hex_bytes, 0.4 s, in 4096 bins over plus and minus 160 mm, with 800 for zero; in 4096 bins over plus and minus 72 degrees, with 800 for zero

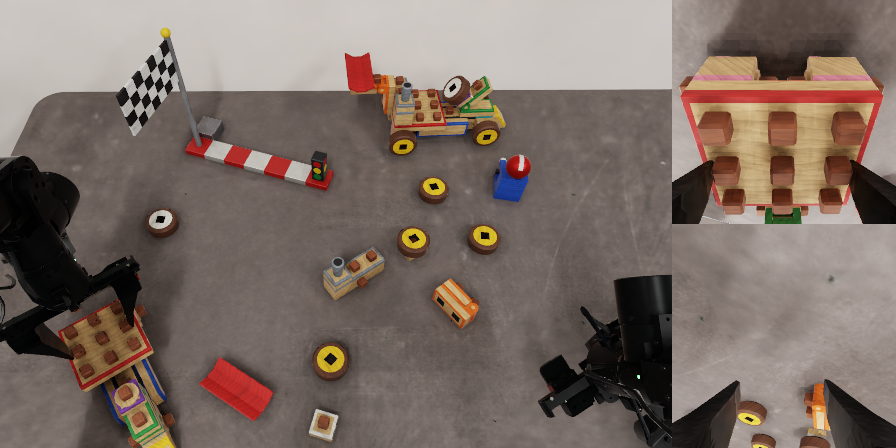R 294 607 232, -1 91 42, -86 21 -46, 49. L -310 640 274, 16 96 -22, 82 0 57, 77. Camera 714, 0 81 58, 100 0 0

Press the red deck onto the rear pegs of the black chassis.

8008008008008008006F9810804846800800800450
